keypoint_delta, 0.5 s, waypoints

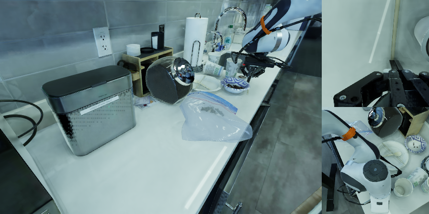R 532 387 881, 8 98 16, -90 0 43, 4. Camera 400, 0 55 83, 100 0 0

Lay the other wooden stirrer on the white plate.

R504451479496501500504501496
